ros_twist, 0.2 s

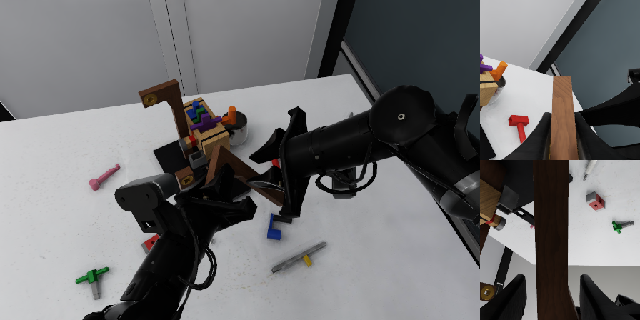R 325 -123 265, 31 64 -71, -94 31 -14, 36. L 315 -64 284, 86 -50 -14, -34 -74 58, 14. Camera 81 -54 646, 57 -9 -81, -16 -99 0

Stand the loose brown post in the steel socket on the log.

right_twist: {linear: {x: -0.009, y: -0.019, z: 0.022}, angular: {x: 0.00, y: 0.00, z: 0.00}}
right_gripper: {position: 0.037}
left_twist: {linear: {x: 0.001, y: 0.005, z: 0.009}, angular: {x: -0.03, y: -0.03, z: 0.02}}
left_gripper: {position: 0.000}
